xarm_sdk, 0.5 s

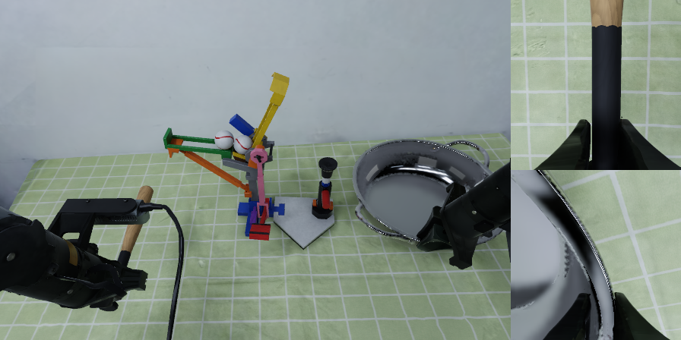R 304 -247 69, 16 31 -94, -94 34 -4, 10. L 205 236 144, 26 1 -96, -2 -100 -2, 15. Camera 13 14 547, 71 4 -70, 0 -100 -7
right.set_servo_cartesian([304.0, -246.6, 69.1, -177.3, 20.0, -109.1])
right.set_gripper_position(86)
left.set_servo_cartesian([204.7, 236.2, 143.7, -179.0, -15.2, -1.5])
left.set_gripper_position(123)

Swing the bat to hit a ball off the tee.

right.set_servo_cartesian([294.0, -241.5, 68.2, -178.8, 19.6, -108.5])
right.set_gripper_position(0)
left.set_servo_cartesian([202.3, 232.3, 147.7, -179.6, -15.3, -2.1])
left.set_gripper_position(0)
